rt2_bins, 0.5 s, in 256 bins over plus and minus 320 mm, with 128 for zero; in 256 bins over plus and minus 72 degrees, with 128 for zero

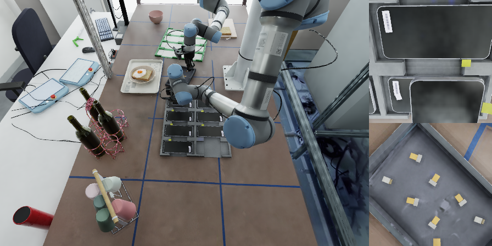R 384 -18 60, 0 0 -100, 44 -90 0, 12. L 443 277 86, -1 -34 -94, 100 -1 0, 76. Camera 369 1127 995, 3 -58 -82, -100 -4 -1

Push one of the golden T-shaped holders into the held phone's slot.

0 136 161 137 127 128 194 223 128 128 128 128 128 128 151
